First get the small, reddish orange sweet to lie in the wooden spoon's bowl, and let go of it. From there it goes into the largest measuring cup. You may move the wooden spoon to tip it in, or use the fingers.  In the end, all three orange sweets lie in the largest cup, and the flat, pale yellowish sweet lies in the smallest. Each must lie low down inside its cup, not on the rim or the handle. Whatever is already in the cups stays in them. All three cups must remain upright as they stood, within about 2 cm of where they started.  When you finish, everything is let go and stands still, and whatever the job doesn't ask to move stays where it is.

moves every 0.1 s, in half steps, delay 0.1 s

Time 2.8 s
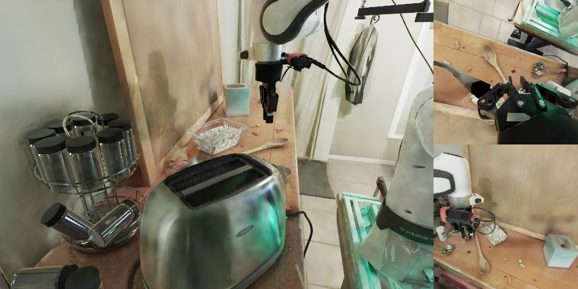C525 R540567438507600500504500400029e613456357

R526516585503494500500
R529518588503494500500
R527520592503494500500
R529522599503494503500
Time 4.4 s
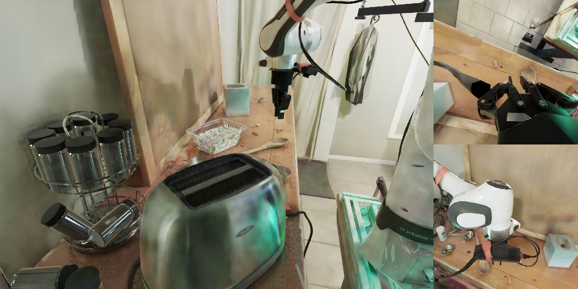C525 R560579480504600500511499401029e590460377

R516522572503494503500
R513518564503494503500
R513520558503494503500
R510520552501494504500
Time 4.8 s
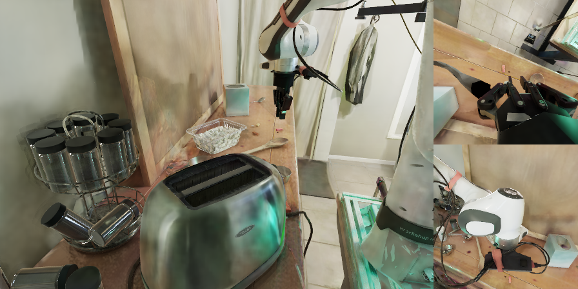C525 R563583487503600499513499401029e586463383

R506518545501494504500
R503514540501494504500
R500514534501494504500
R496514530503494506500
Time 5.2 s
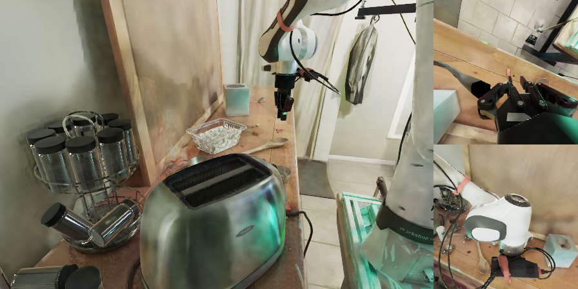C525 R565585491502600499515498401029e583465386

R496516527503494506500
R496514524503494506500
R496512521504496504500
R494510520
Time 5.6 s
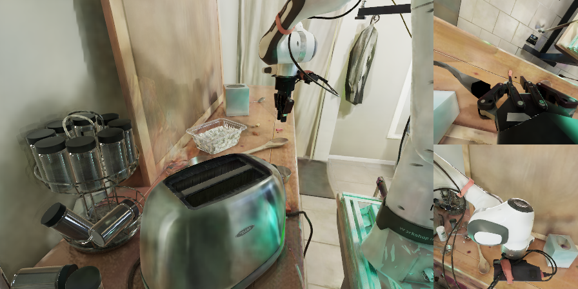C525 R565588492501600498517498401029e582466388

R493506518
R492504517
R493500516
R493500516
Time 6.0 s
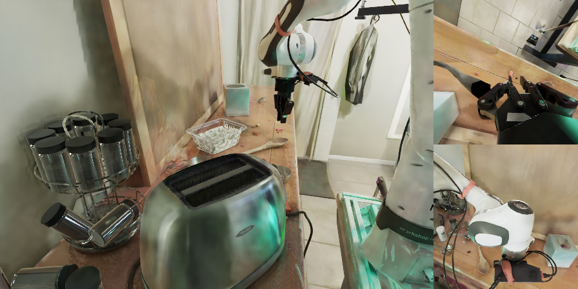C525 R565589492502600499517498401029e581466389

R494498517
R494498517
R496500513
R497500508
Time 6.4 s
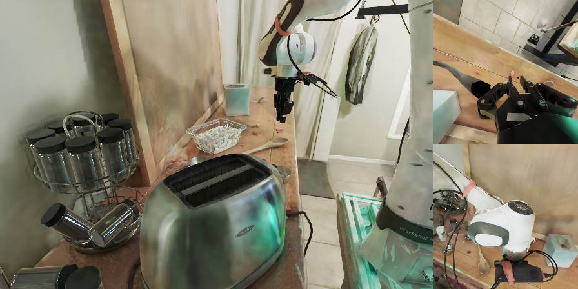C525 R565588494500600500518500402029e581467389

R497502506
hold
hold
hold
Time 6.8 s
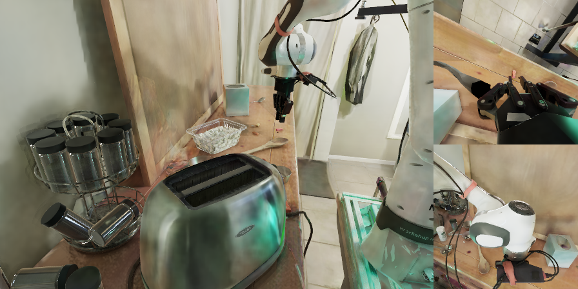C525 R564589494500600500518500402029e581467390

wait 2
R500504497
R499510499
R499512499
R499516499
R500520497
R500516497
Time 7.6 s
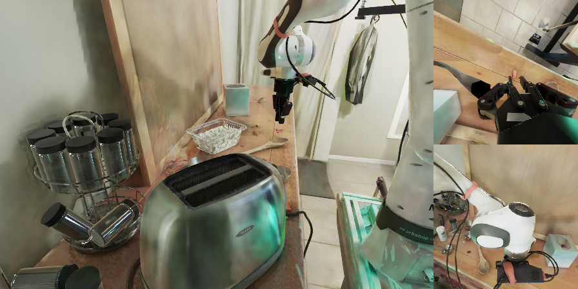C525 R564590495500600500518500402029e580468391

R500518497
R499518496
R499516496
R500518494
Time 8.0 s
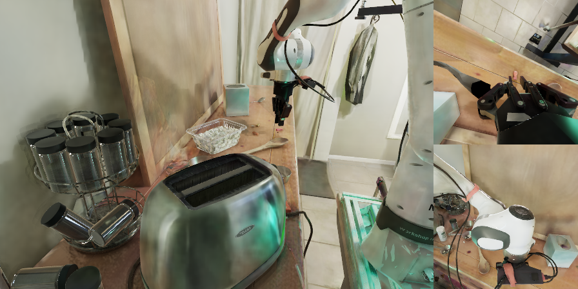C525 R564593495500600500518500402029e579468391

R501518496
R503516494
R503518494
R501518493
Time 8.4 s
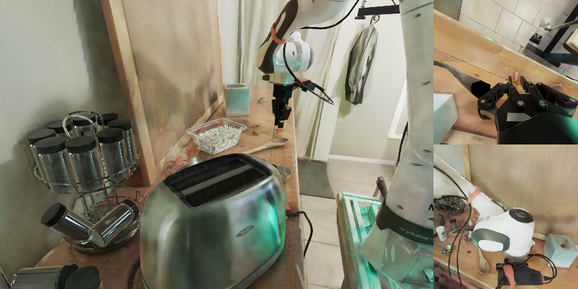C525 R564595495500600500518500402029e578469393

R501516493
R501516493
R501516493
R501516493
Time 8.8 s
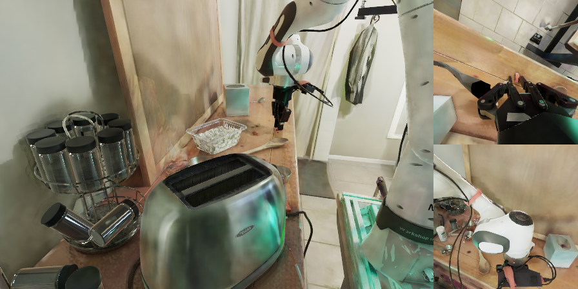C525 R564597495500600500518500402029e578470394

R501516493
R501516493
R500516492
R500500500
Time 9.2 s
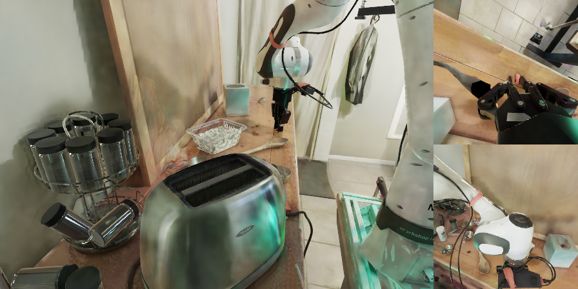C525 R564599495500600500518500402029e577471394

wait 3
R500498494
R500496492
R501496490
R501496490
R501496490
R501496490
R501496490500500500471
R501496490500500500471
R501498490500500500473
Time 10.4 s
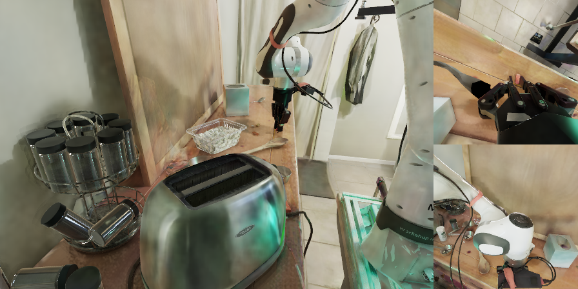C525 R564599495500600501518501402016e578471394

R500498489500500500484
R501498490500500500491
R500498492500500500491
R500498492500500500491
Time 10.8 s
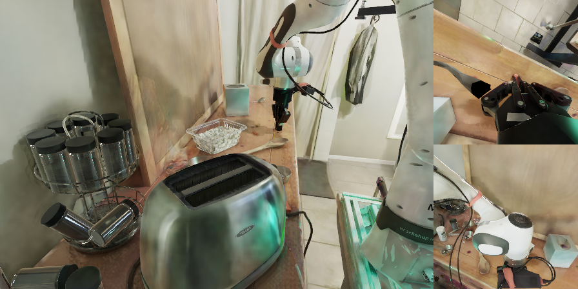C525 R564599495499600500518501402009e578470394

R500498494
hold
hold
R500498503
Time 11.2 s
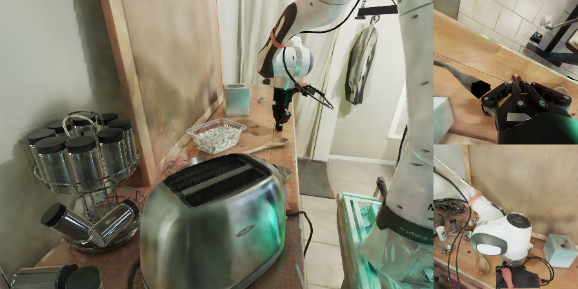C525 R564599494499600500518500402009e578470393

R501498504
R501498504
R501498504
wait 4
R500482503
R500464503
R499446499499516499491
R499436490497532500491
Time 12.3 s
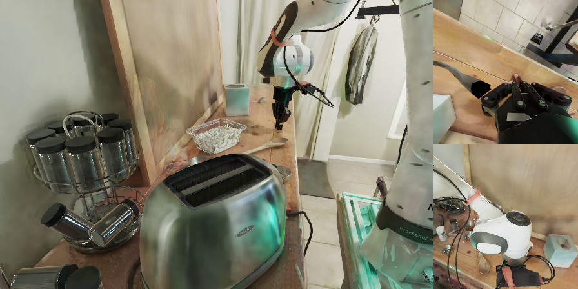C525 R564595495500600502517502401009e579469392

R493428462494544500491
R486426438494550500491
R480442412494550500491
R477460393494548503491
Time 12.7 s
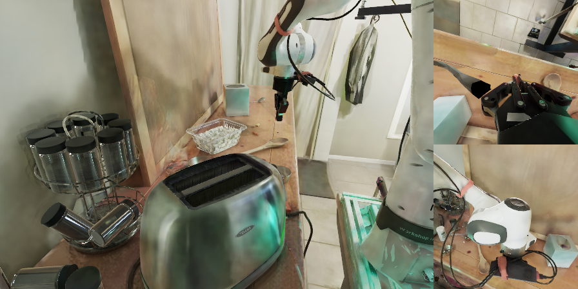C525 R562585492501600503494503400000e583464386

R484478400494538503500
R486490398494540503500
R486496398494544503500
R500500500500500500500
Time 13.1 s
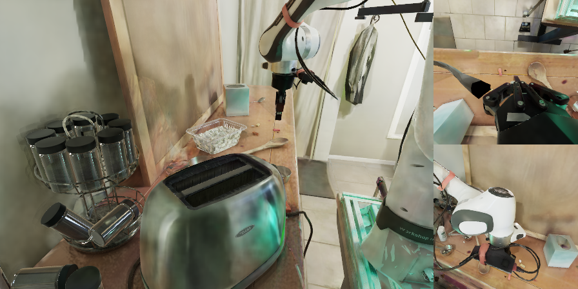C525 R558582478501600501473501404000e589460378

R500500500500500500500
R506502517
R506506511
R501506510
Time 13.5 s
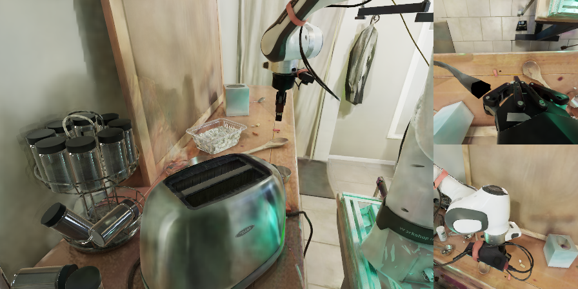C525 R558582477500600501472501404000e592459376

R501506510
R504510535499490499534
R507514561499482499533
R510524583497478500531
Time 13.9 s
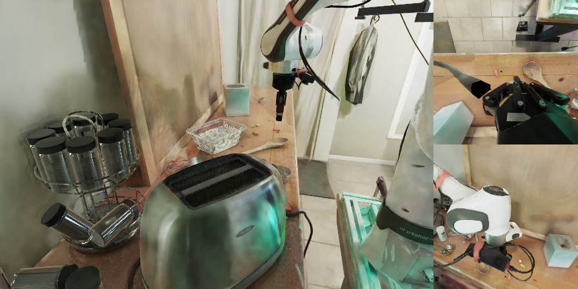C525 R559582479501600502475502403007e590460377

R513536592497476500521
R512534571496482499512
R507546555494480500500
R497550540493480501500
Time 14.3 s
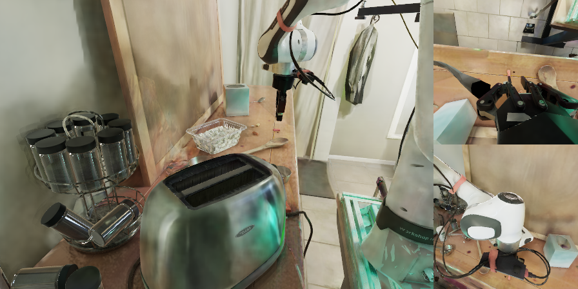C525 R562585490501600503485503401033e583464384

R493544530493482501500
R493542521494486503500
R492540511494490503500
R490536507496492504500
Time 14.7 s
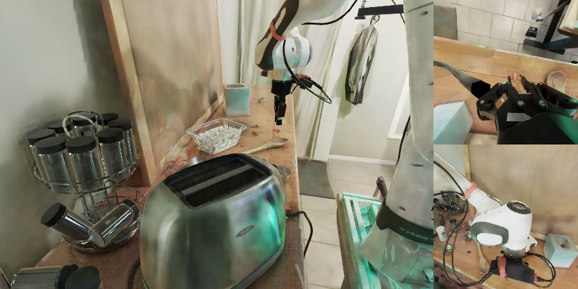C525 R562592494503600501494501400034e578468390

R490530504497494506500
R490526504499496504500
R490522504
R490522504
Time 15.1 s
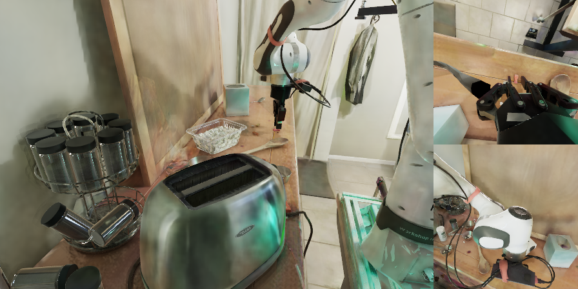C525 R563596494503600500496500400034e576470392

R490520504499500507500
R490520504499500507500
R493518504499500507500
R493514504
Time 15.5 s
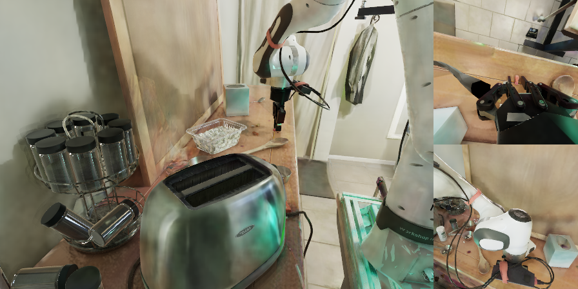C525 R562598494503600500496500400034e576471393

R492510503
R489508503
R489506503
R489506503500500506466
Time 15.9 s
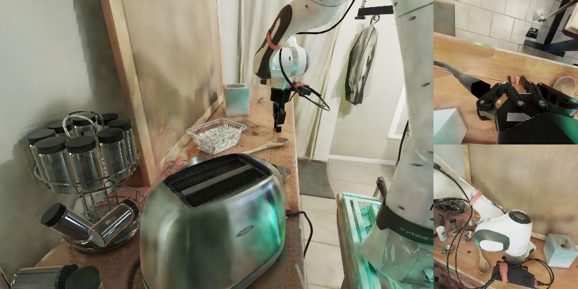C525 R562599494503600500496500400034e576471393

R492506503500500506466
R494506503499500504469
R496506499497500503479
R497506497499500501489
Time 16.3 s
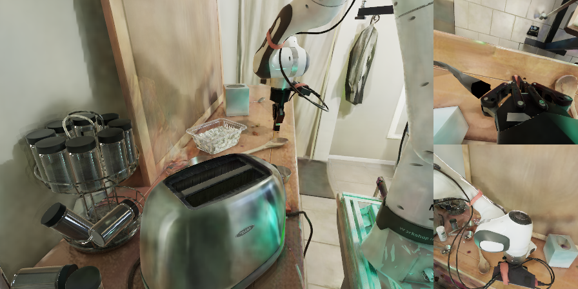C525 R562599495501600500496501400009e576471394

R497506494497500500491
R497506494497500500491
R497506494499500499491
R499506496
R499506496
R499506496
R499506496
R499506496
R499506496
R499506496
R499506496
R499506496
R499506496
R499506496
R499506496
R499488496
R499468496499502499491
R497444489499518499491
R499422482499536499491
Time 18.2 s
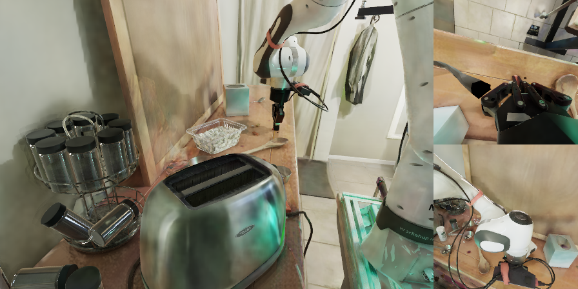C525 R561598496500600501495501400009e577470393

R497406449499550499491
R497400418499556499491
R495418391499556499491
R494442373497554500491
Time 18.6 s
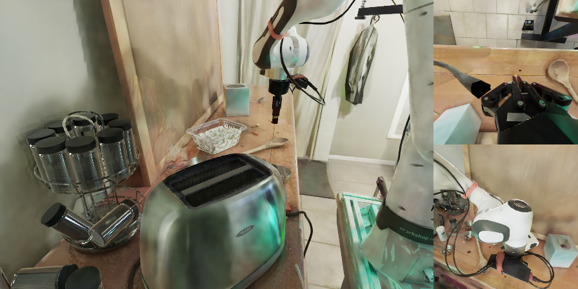C525 R558587491501600501471501404009e580466387

R500462381497544500491
R501478383499544501491
R504488385499550501491
R505490412501540501491
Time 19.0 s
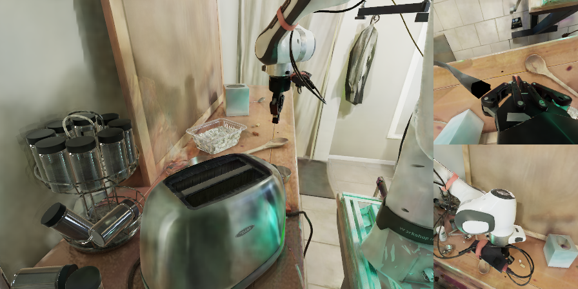C525 R556585478501600499453500412009e587461379

R503498418503542503491
R501506422504546501491
R501522431504554501491
R500534441504556501491
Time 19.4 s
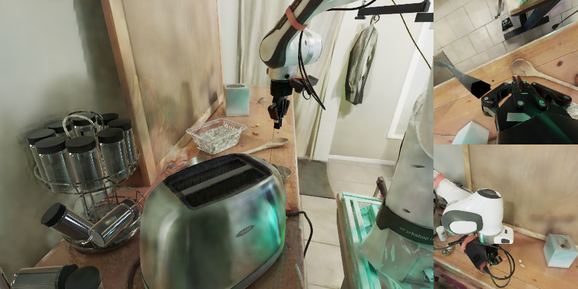C525 R556587467501600498432499426009e593459374

R501536459504554501491
R501536473506550500491
R501532484506534500491
R499530490503522500491
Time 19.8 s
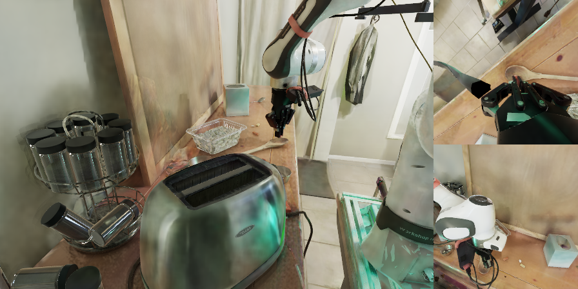C525 R556593463501600499417500444009e593458374

R499522493503512500491
R497512494503508500491
R497504494503506500491
R496500493501506501491
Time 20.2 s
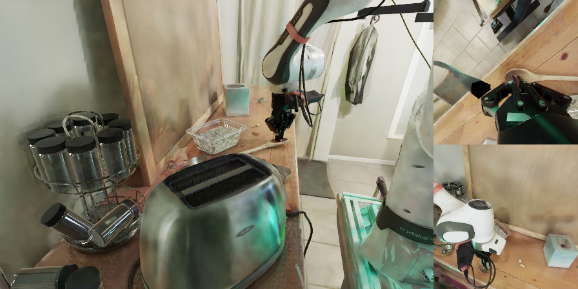C525 R557596462501600499416501446009e591459375

R496498493501506501517
R496498493501506501517
R496498493501506501516
R499498493501504501508
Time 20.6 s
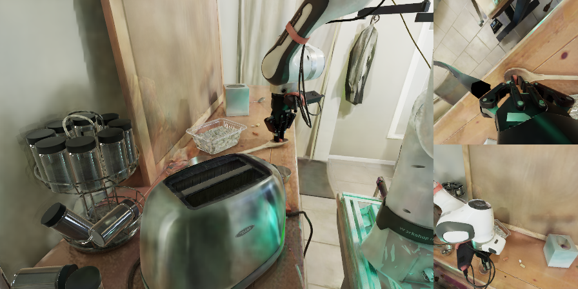C525 R556596462501600499415501447022e591459375

R503498494
R504498496
R504496496
R503496497
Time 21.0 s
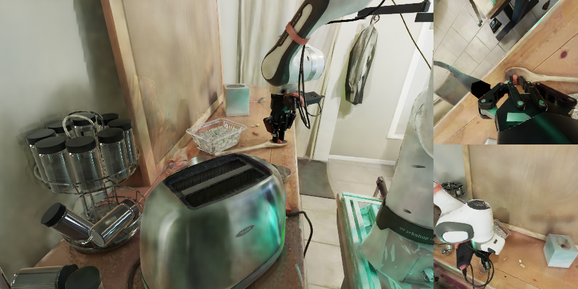C525 R556596462501600500414501449026e591459375

R501496499
hold
hold
R501486501
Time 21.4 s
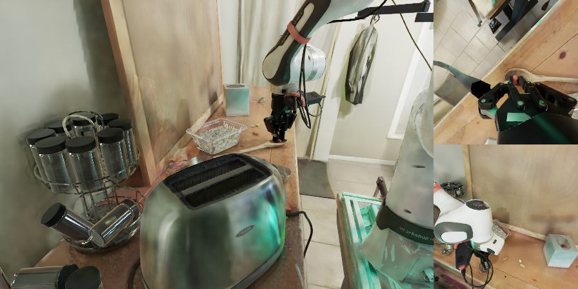C525 R556596461500600500414500449026e592459374

R501476501
R501456501
R501442499
R504450496
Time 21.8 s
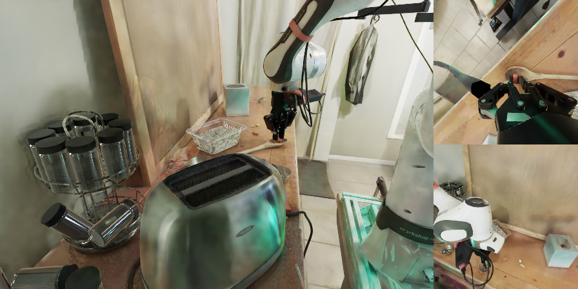C525 R556592462500600502414501448026e595458373

R504464496
R506480497
R507490499
R507496499496500496500
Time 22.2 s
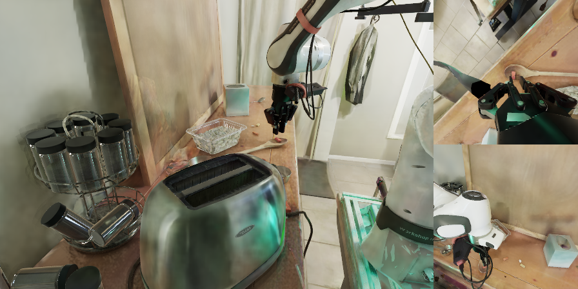C525 R556588462499600501414500448026e599457371

R504496501
R501496504
R500496506
R501498504
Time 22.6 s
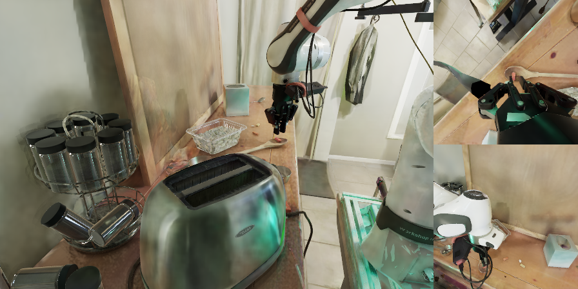C525 R556587461500600500414500448026e599457371

hold
hold
hold
hold
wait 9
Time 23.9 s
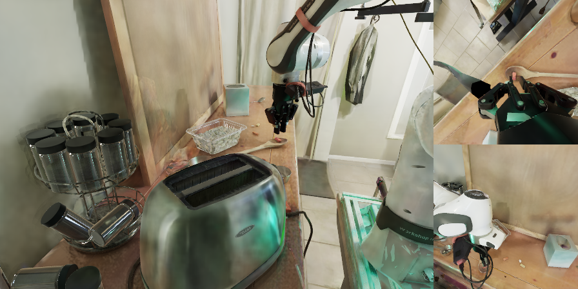C525 R556588461501600500414500449026e598457371

R497512503500494500500
R496522501500488500500
R496524501501488501500
R494526503501486501500
R490526504501486504500
R489526503503486506500
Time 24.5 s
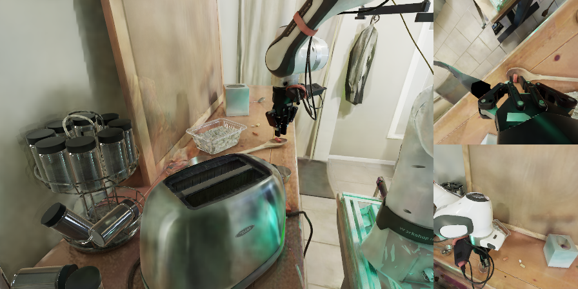C525 R557591461503600499417502445026e596458372

R489522503503490506500
R489522503501492507500
R489522500501494507500
R489518500501496507500
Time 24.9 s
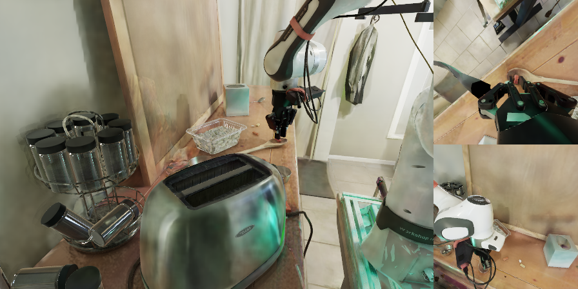C525 R557593462503600499418502442026e594458373

R489516500501496507500
R489514500501496507500
R489510500503496508500
R489508500503496508500
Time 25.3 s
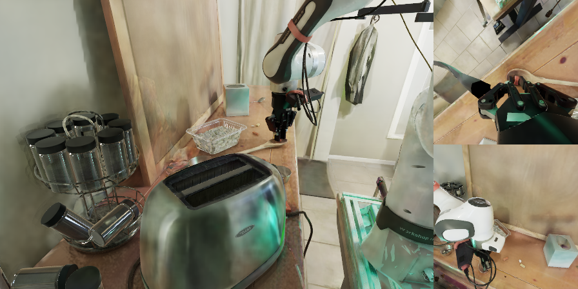C525 R557595462503600499419502442026e592459374

R489506500503496508500
R490506499501496507500
R490506499501498507500
R492506497
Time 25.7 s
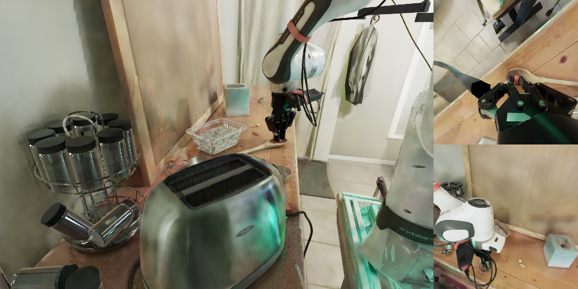C525 R556595462502600499419501442026e592459374

R494504497501498504474
R497502497501498501474
R500500497500500500476
R501498499500500500487
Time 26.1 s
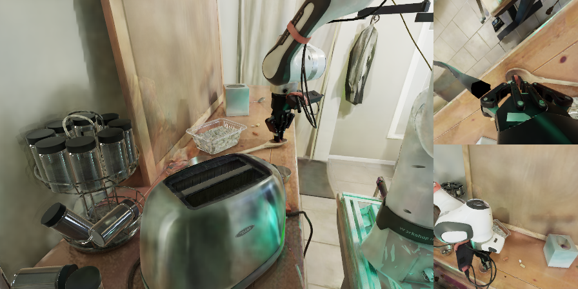C525 R556596462500600500419500441009e592459374

R500498500500500500491
R500498500500500500491
R500498500500500500491
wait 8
R500470500
R499442499
R480414483
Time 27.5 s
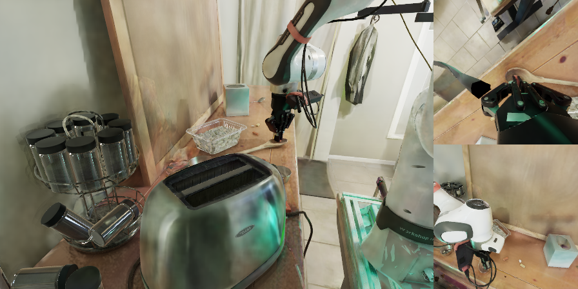C525 R555594462500600501420500440009e594458373

R463396466
R443412449
R432438438499506499491
R429462432497506497491
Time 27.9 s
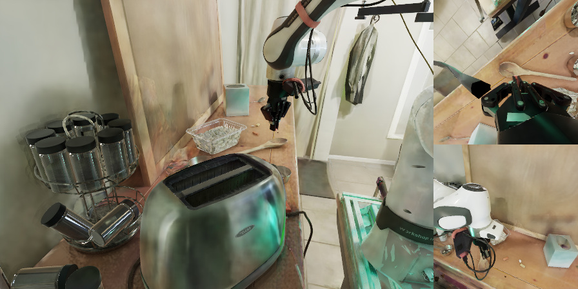C525 R547581458498600501420499440009e600457368

R450484445497506494491
R453496445496506493491
R452500444499506493491
R443500438499506493491
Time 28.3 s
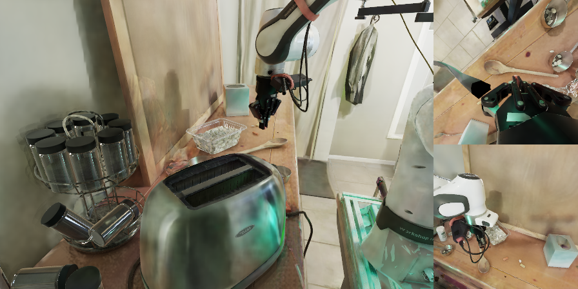C525 R537579451498600501420499440009e602456366

R453500448497506494491
R452500446497504494491
R448500445497506494491
R439500439497506494491
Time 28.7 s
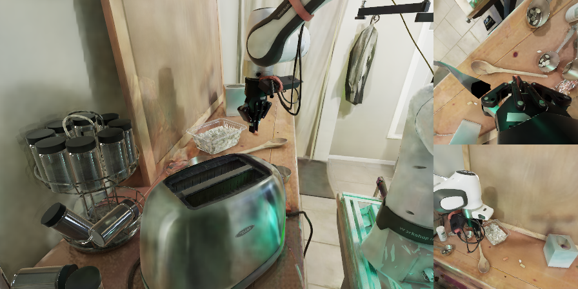C525 R528579443498600501420499440009e600456365

R450502448497506494491
R446504446497506494491
R442504448497508494491
R432506444496508496491
